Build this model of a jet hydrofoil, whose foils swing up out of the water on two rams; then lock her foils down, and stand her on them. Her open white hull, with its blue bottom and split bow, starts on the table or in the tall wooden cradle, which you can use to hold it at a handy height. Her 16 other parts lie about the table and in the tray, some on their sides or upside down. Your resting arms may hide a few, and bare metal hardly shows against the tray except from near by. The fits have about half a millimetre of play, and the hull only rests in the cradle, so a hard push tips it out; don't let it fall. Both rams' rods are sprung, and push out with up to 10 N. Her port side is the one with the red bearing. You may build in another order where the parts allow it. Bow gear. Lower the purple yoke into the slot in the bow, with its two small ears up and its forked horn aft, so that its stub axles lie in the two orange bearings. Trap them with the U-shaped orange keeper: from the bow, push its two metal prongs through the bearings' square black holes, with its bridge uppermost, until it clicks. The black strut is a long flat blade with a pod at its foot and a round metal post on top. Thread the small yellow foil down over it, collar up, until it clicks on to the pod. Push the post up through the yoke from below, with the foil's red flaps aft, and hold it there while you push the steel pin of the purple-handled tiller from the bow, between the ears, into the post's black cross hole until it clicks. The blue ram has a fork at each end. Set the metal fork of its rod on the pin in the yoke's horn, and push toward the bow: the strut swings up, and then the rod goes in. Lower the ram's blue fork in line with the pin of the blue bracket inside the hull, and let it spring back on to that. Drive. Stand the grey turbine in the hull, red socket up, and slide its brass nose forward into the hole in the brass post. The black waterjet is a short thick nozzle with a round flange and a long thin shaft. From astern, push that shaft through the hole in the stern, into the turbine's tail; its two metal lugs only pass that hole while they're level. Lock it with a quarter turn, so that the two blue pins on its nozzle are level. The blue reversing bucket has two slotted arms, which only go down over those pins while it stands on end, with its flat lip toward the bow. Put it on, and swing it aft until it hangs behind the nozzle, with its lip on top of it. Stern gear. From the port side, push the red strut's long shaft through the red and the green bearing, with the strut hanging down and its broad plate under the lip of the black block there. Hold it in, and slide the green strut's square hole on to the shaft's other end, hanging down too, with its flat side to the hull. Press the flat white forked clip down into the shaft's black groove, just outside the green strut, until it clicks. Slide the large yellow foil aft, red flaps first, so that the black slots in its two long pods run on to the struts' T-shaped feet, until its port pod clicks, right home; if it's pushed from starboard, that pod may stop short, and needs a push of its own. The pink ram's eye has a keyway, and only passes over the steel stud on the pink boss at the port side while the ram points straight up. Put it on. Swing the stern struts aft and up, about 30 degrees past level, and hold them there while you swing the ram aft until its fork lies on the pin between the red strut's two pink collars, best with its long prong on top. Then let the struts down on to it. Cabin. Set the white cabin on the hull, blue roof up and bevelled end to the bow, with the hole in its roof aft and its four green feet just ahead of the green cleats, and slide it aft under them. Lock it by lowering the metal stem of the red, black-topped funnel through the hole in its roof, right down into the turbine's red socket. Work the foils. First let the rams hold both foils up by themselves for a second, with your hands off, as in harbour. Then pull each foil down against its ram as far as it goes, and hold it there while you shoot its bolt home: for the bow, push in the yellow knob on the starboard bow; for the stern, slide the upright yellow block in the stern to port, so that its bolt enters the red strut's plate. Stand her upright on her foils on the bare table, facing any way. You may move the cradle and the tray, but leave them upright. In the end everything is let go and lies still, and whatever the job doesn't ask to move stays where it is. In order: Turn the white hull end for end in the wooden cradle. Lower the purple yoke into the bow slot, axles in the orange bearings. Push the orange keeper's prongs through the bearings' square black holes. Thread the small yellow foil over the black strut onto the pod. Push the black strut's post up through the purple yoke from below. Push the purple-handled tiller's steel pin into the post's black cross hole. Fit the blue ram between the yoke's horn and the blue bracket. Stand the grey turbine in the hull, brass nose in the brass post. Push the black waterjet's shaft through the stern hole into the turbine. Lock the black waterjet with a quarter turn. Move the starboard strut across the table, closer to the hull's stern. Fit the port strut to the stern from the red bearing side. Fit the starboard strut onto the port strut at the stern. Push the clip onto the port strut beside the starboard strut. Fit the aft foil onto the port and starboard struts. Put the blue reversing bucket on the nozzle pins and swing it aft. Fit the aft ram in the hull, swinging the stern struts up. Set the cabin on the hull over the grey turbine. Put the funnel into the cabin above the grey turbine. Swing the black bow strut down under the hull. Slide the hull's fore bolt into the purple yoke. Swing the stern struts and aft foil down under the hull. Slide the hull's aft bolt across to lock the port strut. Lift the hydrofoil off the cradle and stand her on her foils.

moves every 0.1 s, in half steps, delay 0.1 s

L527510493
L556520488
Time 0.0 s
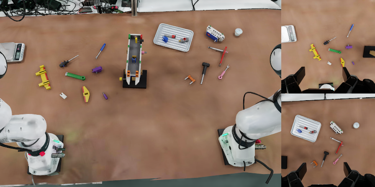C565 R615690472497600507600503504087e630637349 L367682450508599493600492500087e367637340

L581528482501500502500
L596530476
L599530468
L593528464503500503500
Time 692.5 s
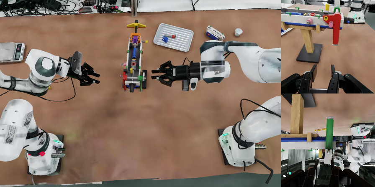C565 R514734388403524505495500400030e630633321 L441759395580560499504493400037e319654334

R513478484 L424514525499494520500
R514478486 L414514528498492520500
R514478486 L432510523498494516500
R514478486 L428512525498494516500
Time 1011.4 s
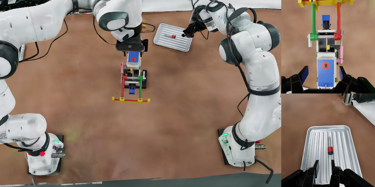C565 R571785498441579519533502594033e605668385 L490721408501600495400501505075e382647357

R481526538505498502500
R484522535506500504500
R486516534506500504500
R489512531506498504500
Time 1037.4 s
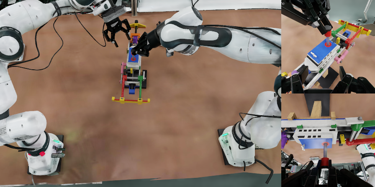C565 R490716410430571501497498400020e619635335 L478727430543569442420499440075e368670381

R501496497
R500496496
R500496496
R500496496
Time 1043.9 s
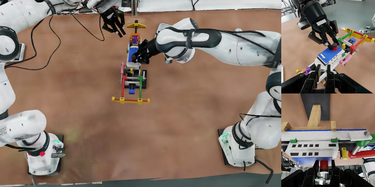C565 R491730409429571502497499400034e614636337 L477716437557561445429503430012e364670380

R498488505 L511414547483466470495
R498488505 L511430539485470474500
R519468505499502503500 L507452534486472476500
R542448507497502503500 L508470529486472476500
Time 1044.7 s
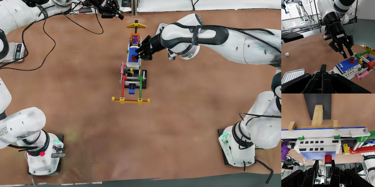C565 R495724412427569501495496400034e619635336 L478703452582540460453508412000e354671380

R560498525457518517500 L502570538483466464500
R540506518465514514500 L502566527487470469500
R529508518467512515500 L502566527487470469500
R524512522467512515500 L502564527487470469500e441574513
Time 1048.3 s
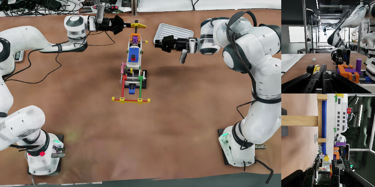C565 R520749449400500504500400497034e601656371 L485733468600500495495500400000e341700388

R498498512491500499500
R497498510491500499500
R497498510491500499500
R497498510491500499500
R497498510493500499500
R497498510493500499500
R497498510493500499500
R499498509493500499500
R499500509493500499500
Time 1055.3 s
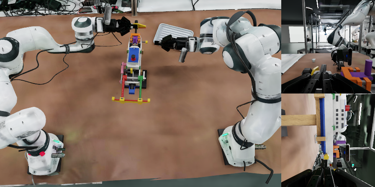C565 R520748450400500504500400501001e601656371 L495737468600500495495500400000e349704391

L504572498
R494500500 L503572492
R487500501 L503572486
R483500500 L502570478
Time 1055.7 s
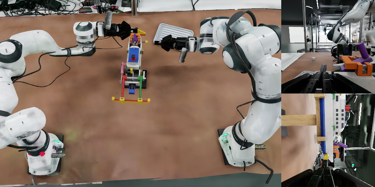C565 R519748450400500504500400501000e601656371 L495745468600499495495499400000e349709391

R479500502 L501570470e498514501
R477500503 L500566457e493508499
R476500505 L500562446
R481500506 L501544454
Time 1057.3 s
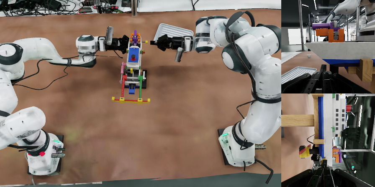C565 R513747449400500502500400499000e600656371 L496759454600497495495501400000e346714390

R489510511497504503500 L490514476497500510500
R489510511497506503500 L491514478499500509500
R489510511497506503500 L491514478499500509500
R489508511497504503500 L491514478499500509500
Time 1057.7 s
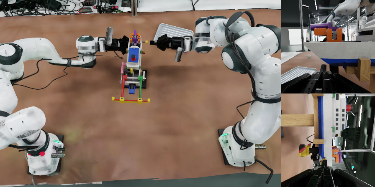C565 R513747449400500502500400499000e600656371 L496759454600496495495501400000e346714390

R491508510 L491514478497500510500
R492508512 L491514478497502510500
R492508512 L491514478497502510500
R491510510 L491514478497502510500
R491510510 L491514478497502510500
R491510510 L491514478497502510500
R491508510 L491512478499502509500
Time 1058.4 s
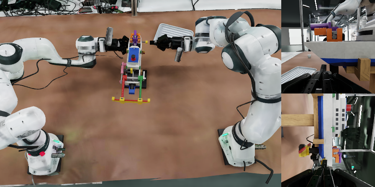C565 R513747450400500502500400499000e600657371 L495760454600497496496500400000e345712390

R491508510 L494510479499502509500
R493508509 L497508477
R492506507 L500506478
R492504507 L500506478
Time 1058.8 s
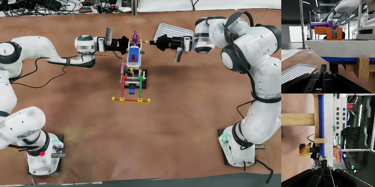C565 R513748450400500503500400499000e600657372 L494760454600500496496500400000e345710390

R494502507 L500504478
R493502505 L502502480
R493502505 L505500481
R493502505 L507500480
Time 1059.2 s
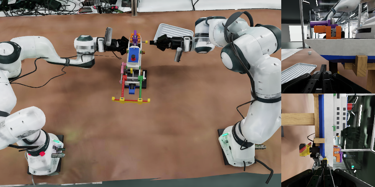C565 R513748450400500503500400499000e600657372 L494761454600501496496500400000e345709390

R493502505 L507500480
R493502505 L508500482
R493504505 L508500482
R494504502 L508500482
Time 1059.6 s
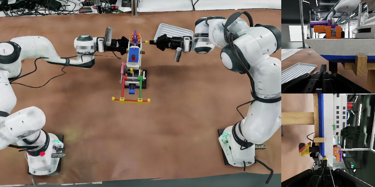C565 R512748451400499504501400500000e599657372 L494761454600501496496500400000e345709390

L508500482
L508500482
L508500482
L508500482
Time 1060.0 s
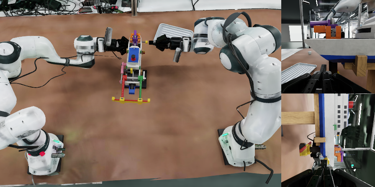C565 R511748451400499504501400500000e599658372 L494761454600501496496500400000e345709390

L508500482
L508500482
L508500482
L508500482
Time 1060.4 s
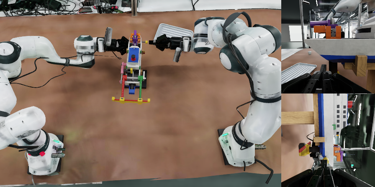C565 R512748451400499504501400500000e599658372 L494761454600501496496500400000e345709390

L508500482
L508500482
R496500500 L508500482
R494498500 L508500482
R489498500 L508500482
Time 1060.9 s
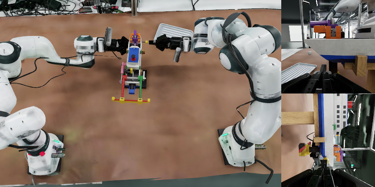C565 R511748451400499504501400500000e598658372 L494761454600501496496500400000e345709390

R486498502 L508500482
R486500502 L508500482
R486502502 L508500482
R486502503 L508500482
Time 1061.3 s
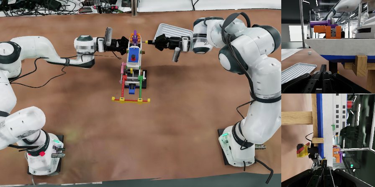C565 R510747451400498503502400500000e598658372 L494761454600501496496500400000e345709390

R486504503 L508500482
R486504503 L508500482
R484504504 L508500482
R484504504 L508500482
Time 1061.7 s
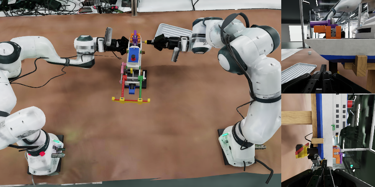C565 R508747451400498503502400500000e597659372 L494761454600501496496500400000e345709390

R484504504 L508500482
R484504504 L508500482
R483504505 L508500482
R482504503 L508500482
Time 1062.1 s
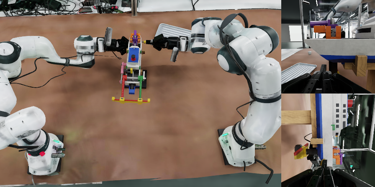C565 R507747451400497503503400500000e596659372 L494761454600501496496500400000e345709390

R482506503 L508500482
R482506503 L508500482
R483506505 L508500482
R483506505 L508500482
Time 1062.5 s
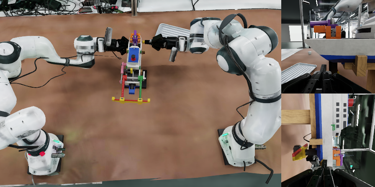C565 R505747451400497503503400500000e596659372 L494761454600501496496500400000e345709390

R483506505 L508500482
R483506505 L508500482
R483506505 L508500482
R481506506 L508500482
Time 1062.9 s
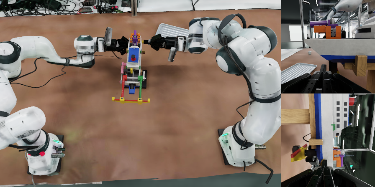C565 R504747451400497503503400500000e596660372 L494761454600501496496500400000e345709390

R478506505 L508500482
R478506505 L508500482
R478506505 L508500482
R500500500500500500500 L508500482
L508500482
L508500482
L508500482
R529498497502498499500 L502494499
R560498493504496500500 L498490516
R581496491506494500500 L493486531499504498500
R573486479517482500500 L465486531
R551476466530474499500 L440488533
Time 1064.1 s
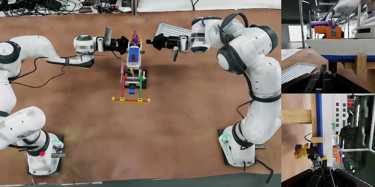C565 R509747452400497501503400500000e597660373 L493761454600501496496501400000e344708390

R524468458539466499500 L418488522
R504464457544462497500 L406486513494502500500
R494462459544460497500 L406478487491502504500
R493464462547460498500 L414470464488504507500
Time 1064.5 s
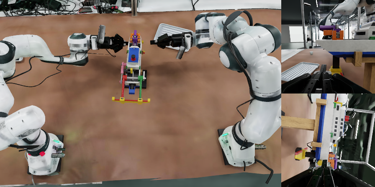C565 R513743447401498485504401485000e600660375 L482760457600500496496500400000e339705387

R495468465547460498500 L429460443483506511500
R497474467547460498500 L442450431479508513500
R497478467547460498500 L451442427479508513500
R497480467545460499500 L455440426478506515500
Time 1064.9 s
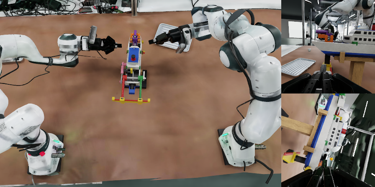C565 R511737442406503467508406467000e600660375 L471757450600504494495492400000e330697381

R497482467545460499500 L457440427478504515500
R495484467547458498500 L457438427478504515500
R495486467547458498500 L462440427478502515500
R496484469547458498500 L465438426478502515500
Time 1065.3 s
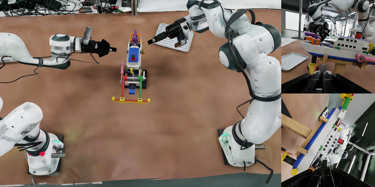C565 R509733437413511452516414451000e599660375 L464751438599510491493481402000e324685373

R496484469547458498500 L472438425477502514500
R497484471547458498500 L475438424477504514500
R498484473547458498500 L480438424479504513500
R498484475547458498500 L484438424480504515500
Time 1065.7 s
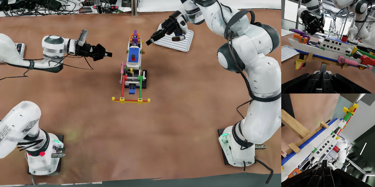C565 R507728432424523439526425439000e598660374 L459745424598516488493470405000e321673363

R500484474547458498500 L489436425480502515500
R501484476547458498500 L491436424482504514500
R501482476547456498500 L492438423482504514500
R501480476545456499500 L495440424482504514500
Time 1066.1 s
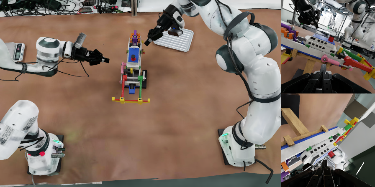C565 R506725428436537432538438431000e596660373 L457740411596521484494459409000e321662353

R502478478545456499500 L500442426482502514500
R502480480545458499500 L507442426482502514500
R504482479547458498500 L514444427481504512500
R504482479547458498500 L519444430483504511500
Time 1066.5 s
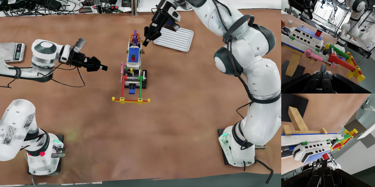C565 R504721423450551430552452429000e594660371 L457736396594527480496449414000e322654341

R505486474545458499500 L524444432485504510500
R503486471545458499500 L529442434484502509500
R504490468545458499500 L532442435484502509500
R502492469546458501500 L535444438486502508500e503484454
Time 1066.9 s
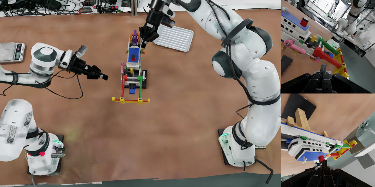C565 R502720418465565433565465432000e591660368 L459734381591532474499439421000e323650333

R499494472546458503500 L544450454491500506500e509486475
R499494472546458503500 L554454467495498504500
R499494472546460503500 L560462488
R499494472545460503500 L564466502
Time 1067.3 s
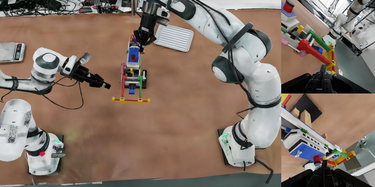C565 R499720413479578442577477441000e588657362 L463734369589534470501432427000e324648329

R501494471545458503500 L556462516505500496500
R504494468543458504500 L545456525509502494500
R508494467542458502500 L533450534510500492500
R509494464542458502500 L528446543511500491500
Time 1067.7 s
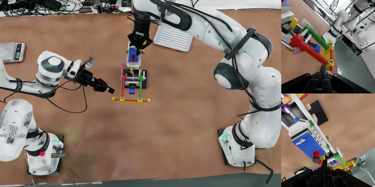C565 R496720408489589456588488453000e587654355 L467737365588536469504430429000e327647332

R509494464542458502500 L528444543511498489500
R508494462540456503500 L527442541511500489500
R508494460540456503500 L527442541511500489500
R508494460540456503500 L527442541511500489500
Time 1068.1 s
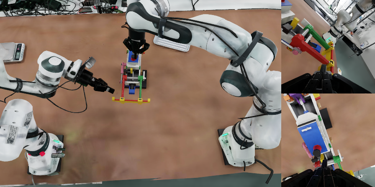C565 R494720403497597474595494469000e589650347 L467737365588536469504430429000e327647332

R508498462540454503500 L527442541511500489500
R508500460540454503500 L527442541511500489500e509494501
R514510471529464503500 L527442539511500489500e509494501
R518516482519474503500 L527444539511500491500
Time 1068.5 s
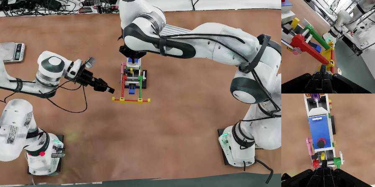C565 R491721397501600493599498486000e592646340 L467737365588536470504430429000e327647332

R524518495510482503500 L528444538511502491500
R526516505505486502500 L528442538513502490500
R522514506505486502500 L528440536513502488500
R519510505506488504500 L528440536511502489500
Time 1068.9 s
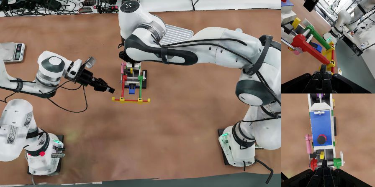C565 R491725395501600497600499491000e594644338 L467737366588537470505430429000e328647332

R517508504508488503500 L527440534511502489500
R516506502508488503500 L527440534511502489500
R517500500505488502500 L527440534511502489500
R516494498505488502500 L527440534511502489500
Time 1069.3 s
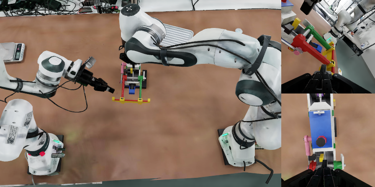C565 R491728396501600498600499492000e594644338 L467737366588537470505430429000e328647332

R517490500505488502500 L527440534511502489500
R515488500505490502500 L525446531509502490500
R516488502505490502500 L518460523506500493500
R516488502505490502500 L512480513
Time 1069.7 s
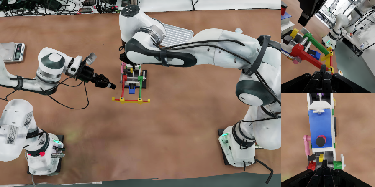C565 R491728395501600498600499492000e594644338 L469731369589534471502432426000e328646332

R516488502505490502500 L506492504
R516488502505490502500 L503496503
R516488502505490502500 L503496503
R514490498503492503500 L503496503
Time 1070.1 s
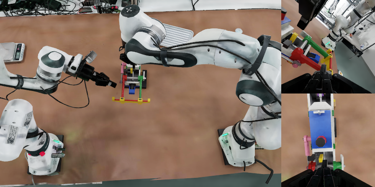C565 R492728396501600499600499493000e594644338 L470730370590534471501433426000e328646332

R512492497502494504500 L503496503
R507496497 L503496503
L503496503
L503498503
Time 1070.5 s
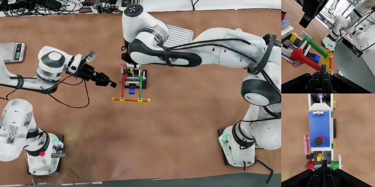C565 R493727395500600500600500496000e597642337 L470730370590534471501433426000e328646332

hold
hold
hold
hold
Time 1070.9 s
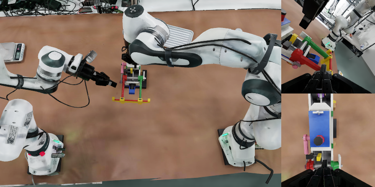C565 R493727395499600500600501497000e597642337 L470730370590534471501433426000e329646332

hold
L511510495
L521520489
L520520490
L523526493
L523524497
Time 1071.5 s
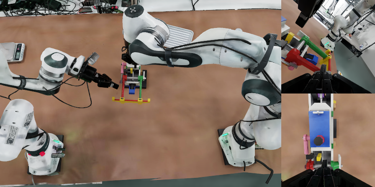C565 R493727395499600500600501497000e597642337 L473731368590533470500433426000e331646334

L522522500
L519520499
L517518500502498504500
L515516500
